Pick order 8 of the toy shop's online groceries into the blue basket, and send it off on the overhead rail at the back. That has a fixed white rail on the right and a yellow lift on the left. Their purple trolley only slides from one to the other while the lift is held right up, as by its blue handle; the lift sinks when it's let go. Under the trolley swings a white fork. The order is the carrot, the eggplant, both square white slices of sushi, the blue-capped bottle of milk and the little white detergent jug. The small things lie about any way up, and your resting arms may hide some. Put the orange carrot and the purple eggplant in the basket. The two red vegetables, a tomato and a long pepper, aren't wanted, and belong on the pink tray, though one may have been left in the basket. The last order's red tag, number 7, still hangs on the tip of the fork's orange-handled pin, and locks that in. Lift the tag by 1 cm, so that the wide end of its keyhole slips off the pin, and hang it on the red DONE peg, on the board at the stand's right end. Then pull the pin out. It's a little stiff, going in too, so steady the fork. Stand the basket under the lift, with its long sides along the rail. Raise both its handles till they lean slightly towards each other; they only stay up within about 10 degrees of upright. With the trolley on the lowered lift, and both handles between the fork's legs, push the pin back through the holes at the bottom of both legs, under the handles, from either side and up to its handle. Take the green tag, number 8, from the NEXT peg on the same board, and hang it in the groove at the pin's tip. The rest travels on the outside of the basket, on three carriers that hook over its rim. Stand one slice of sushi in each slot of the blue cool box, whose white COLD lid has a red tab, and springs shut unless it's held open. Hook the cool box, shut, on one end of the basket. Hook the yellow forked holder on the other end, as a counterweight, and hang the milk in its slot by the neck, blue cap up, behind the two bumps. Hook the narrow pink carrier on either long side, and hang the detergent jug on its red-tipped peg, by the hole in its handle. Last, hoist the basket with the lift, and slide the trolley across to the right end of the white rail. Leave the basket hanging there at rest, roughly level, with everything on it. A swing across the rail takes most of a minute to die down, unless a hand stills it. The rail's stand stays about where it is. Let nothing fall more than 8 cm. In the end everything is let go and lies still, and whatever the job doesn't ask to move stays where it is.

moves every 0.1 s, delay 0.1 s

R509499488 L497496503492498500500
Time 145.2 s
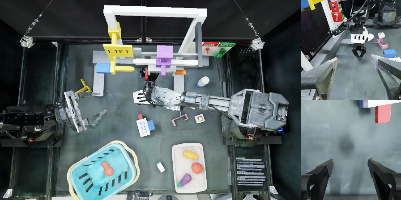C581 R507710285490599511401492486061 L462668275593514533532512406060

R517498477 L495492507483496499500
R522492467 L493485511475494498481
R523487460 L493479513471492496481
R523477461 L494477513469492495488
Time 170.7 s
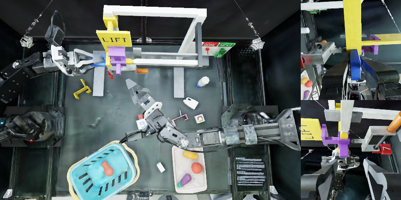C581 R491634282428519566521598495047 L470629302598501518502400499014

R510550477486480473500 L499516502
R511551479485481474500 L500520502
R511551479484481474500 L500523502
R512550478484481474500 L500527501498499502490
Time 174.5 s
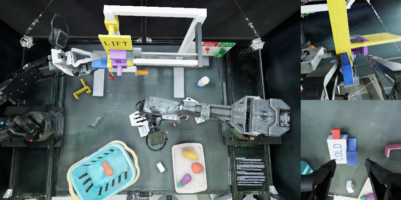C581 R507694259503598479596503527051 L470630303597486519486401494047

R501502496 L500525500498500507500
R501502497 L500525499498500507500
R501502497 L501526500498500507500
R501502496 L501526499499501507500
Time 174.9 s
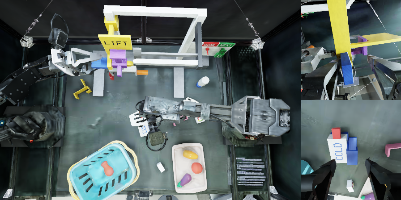C581 R507694259503598478596503527051 L470630303597486519486401495047

R501502496 L500525499499500506500
R501502497 L500525499498500506500
R501502497 L501526499498500507500
R501501497 L501527499498501507500
R501501496 L501528499498501507500
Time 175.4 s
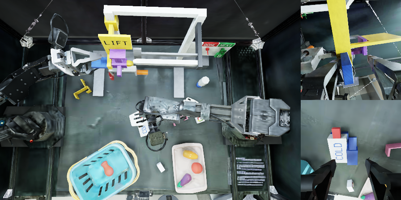C581 R507694259503597478596503527051 L470629303597485519486401495047

R501502498 L500528500498500507500
R501502499 L501528500498501507500
R501502499 L501528500498501507500
R501502498 L500522500499500506500
L500512500500500503500
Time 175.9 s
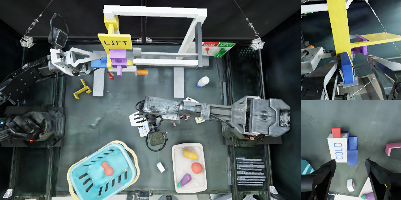C581 R507694259503597478596503527051 L470629303597485518485401494047

R501502499 L500507500500500502500
R501502498 L501511500500500503500
R501502499 L501517500499500505500
L501522501498500506500
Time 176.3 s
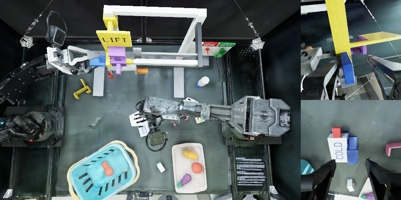C581 R507694259503597478596503527051 L470625303597481518482402493047

R501502499 L501522501498500506500
R501502499 L501522501499500506500
R501501499 L501522501499500506500
R501502499 L501522501499500506500
L501522501499500506500
R501502499 L501523501499500506500
L501522500499500506500
R501502499 L501523501499500506500
R501502499 L501523500499500506500
L501522501499500506500
R501501498 L501522501499500506500
R501502499 L501522501499500506500
R501502499 L501523501498500506500
R501502499 L501522501499500506500
R501502499 L500500500500500500500
hold
L500502500
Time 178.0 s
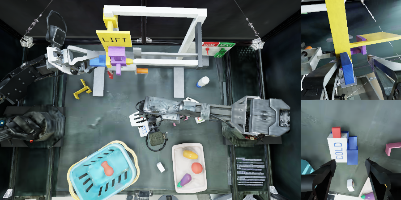C581 R507694259503597478596503527051 L470625303597481518482402493049

L501503500
L500508500499500502500
L500512500499500503500
L500516500499500504500
L500521500499500505500
L500524500499500506500
L500529500498500508500
L500533500498500508500
L500537500498500509500
L500540499497500510500
L500545499496500511500
L500548499496500512500
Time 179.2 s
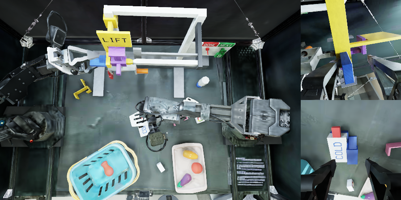C581 R507694258504597478596503527051 L470625303597482518483402494048

L500549500496500513500
L500551500496500513500
L500552501495500513500
L500551500495500512500
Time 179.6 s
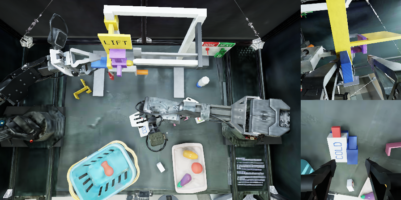C581 R507694258504597478596503527051 L470630302597486518487401494048

L499550500495500512500
L499548501496500512500
L499548500496500512500
L499547500496500512500
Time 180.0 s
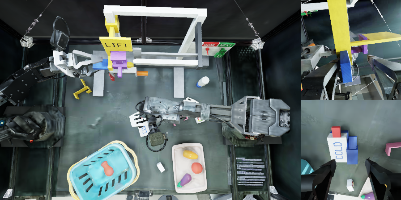C581 R507694258504597478596503527051 L470633302598489518490401496048

L498548501495500512500
L498545500496500511500
L498542500496500510500
L498539500496500510500
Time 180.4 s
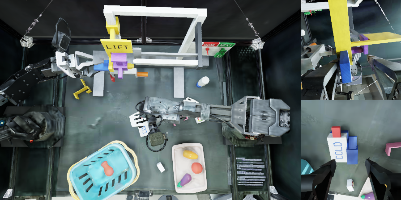C581 R507694258504597478596503527051 L470636302598492518492400496048

L498538500496500509500
L497537500496499509500
L498538501496499509500
L498537500496500509500
L497537500497500509500
L497537500497500509500
L497537501497499509500
L498537500497500509500
L498537500497500509500
L498537500496500509500
L497536500497500509500
L497536500496500509500
L498536500496499509500
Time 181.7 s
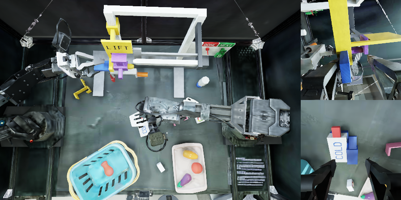C581 R507694258504597478596503527051 L470636302598492518493400496048

L498536500496499509500
L498536500496500508500
L497535500497500508500
L497535499497500508500
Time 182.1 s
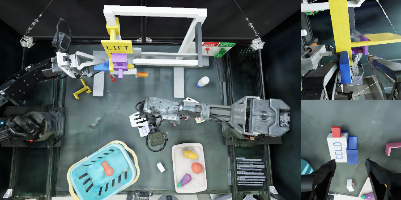C581 R507694258504597478596503527051 L470636302598492518493400496048

L497536499496500509500
L498535500497500509500
L497536500497500509500
L497536500497500509500
L497535500496500508500
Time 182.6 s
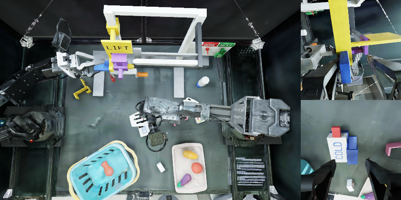C581 R507694258504597478596503527051 L470636302598492518493400496048

L498535499496500508500
L498535500496500508500
L498536499496500509500
L498535500496500508500
L498536499497500509500
L500500500500500500500
hold
L499506501
L500518500498500504500
L500523500498500506500
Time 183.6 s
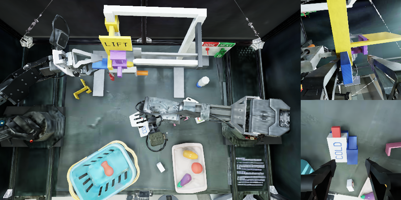C581 R507694258504597478596503527051 L470631303598487518488401495048

L500524500498500506500
L500524500498500506500
L500525500498500507500
L500525500498500507500
L500525500498500507500
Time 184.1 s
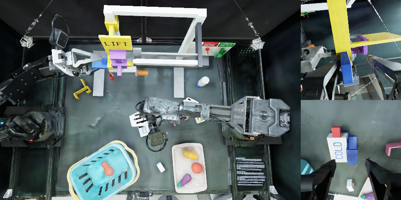C581 R507694258504597478596503527051 L470630303597487518487401495048

L500525500499500507500
L500525500499500507500
L500523499498500507500
L501516498497501509500
L500507498497501511500
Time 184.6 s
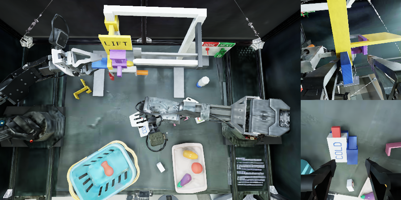C581 R507694258504597478596503527051 L470630303598487518488401496048

L499499498498501512500
L497498500499500511500
L497502501500499509500
L497507501500498507500
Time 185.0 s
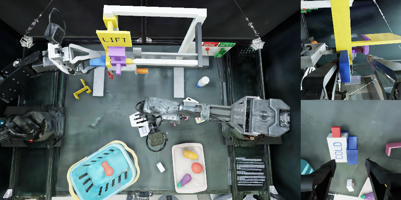C581 R507694258504597478596503527051 L470625302599496517496400500048

L497508501501498504500
L497508502501498503500
L497508501
L497507501
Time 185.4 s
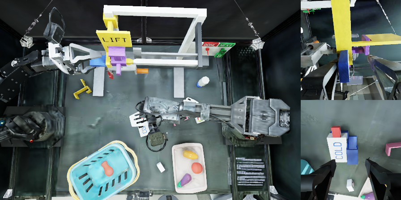C581 R507694258504597478596503527051 L470625302598498518498400500049

L497508502
L496508502
L496508502
L497507501
L497508501
L496507502
L496507502
L497507501
L497508501
L496508502
L496508502
L496508502
L497508501
L497508501
L497508502
L496507502
L496508502
L497507501
L497507502
L497507501
L497508502
L497507502
L497508502
L497508502
L497508502
L497508502
L497507501
L497507501
L497507501
L497507502
L497507501
L497507502
L497507501
L497508502
L497507502
L497507502
L497507501
L497507501
L497507502
L497507502
L497507502
L497507501
L497507502
L497508502
L497508502
L497507501
L497507501
L497508502
L497507501
L497507501
L497507501
L497508502
L497507501
L497508501
L497507502
L497507501
L497507501
L497507501
L497508502
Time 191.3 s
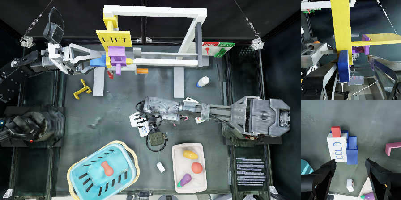C581 R507694258504597477596503527051 L470625302598498518499400499049

L497508502
L497508502
L497508502
L497507501
L498508501
L497507501
L497508502
L497508502
L497508502
L497508502
L497508502
L497508502
L497507502
L497508502
L497508502
L497507502
L498508501
L497508502
L497507501
L497508502
L497508502
L497508502
L497508502
L497507502
L497508502
L497508502
L497508502
L497507502
L497508502
L497508502
L497506502
L497507502
L498507501
L497507502
L497508502
L497508502
L497508502
L497507502
L497508502
L497508502
L497507502
L498508501
L497508502
L497508502
L497507502
L497508502
L498508501
L497508502
L497508502
L497507502
L498508501
L497507501
L497508502
L497508502
L497508502
L497508502
L497508502
L497507501
L498508501
L497508502
L497508502
L497508502
L497507501
L497508502
L497508502
L497507502
L497507502
L498508501
L497508502
L497508501
L497508502
L497507502
L497508502
L498508501
L497508502
L497508501
L497508502
L498508501
L497508502
L497508502
L497508502
L497507502
L497508502
L497508502
L497508502
L497506501
L497507502
L497508502
L497507501
L497508502
L497510502
L497512502
L497516502
L497518502
L498518502
L498517502498500503500
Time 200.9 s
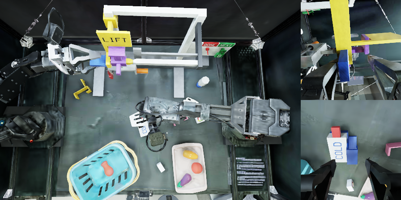C581 R507694258504597477596503527051 L470625302598497518497400498049

L498517502498500503500
L498517502498500503500
L499518503498499504500
L499518503498499504500
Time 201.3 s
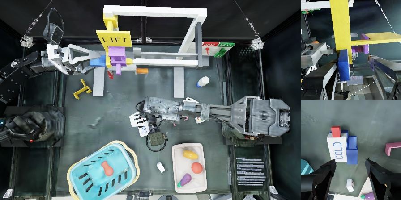C581 R507694258504597477596503527051 L470625302598496518497400498049

L499518503498499504500
L499518502498499504500
L499518502498499504500
L499518502498499504500
L499517503499499504500
L500518502498500504500
L499518503498499504500
L499516502499499503500
L499518502498499504500
L499515502498499504500
L500511501498500504500
L500510501499499504500
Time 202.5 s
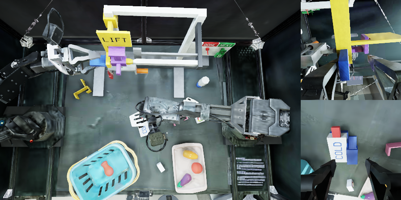C581 R507694258504597477596503527051 L470625302598497518497400499049

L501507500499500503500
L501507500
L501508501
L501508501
